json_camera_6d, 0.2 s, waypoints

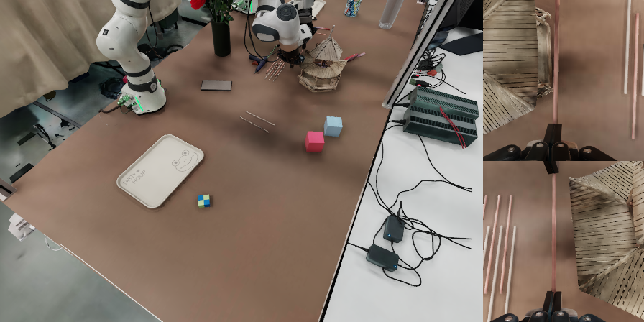R 242 -459 1250, 25 18 95, 88 38 -30, 4. L 318 -586 1326, 17 72 67, -86 -23 46, 3. Camera 858, -2 -58 -81
{"right": {"position": [0.242, -0.459, 1.250], "rotation": [0.412, -0.909, 0.067, 0.877, 0.375, -0.301], "gripper": 0.004}, "left": {"position": [0.318, -0.586, 1.326], "rotation": [-0.487, 0.652, -0.581, -0.858, -0.231, 0.460], "gripper": 0.003}}

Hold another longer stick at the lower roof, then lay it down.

{"right": {"position": [0.244, -0.456, 1.252], "rotation": [0.415, -0.907, 0.069, 0.877, 0.379, -0.294], "gripper": 0.000}, "left": {"position": [0.319, -0.580, 1.328], "rotation": [-0.495, 0.651, -0.575, -0.855, -0.247, 0.456], "gripper": 0.000}}
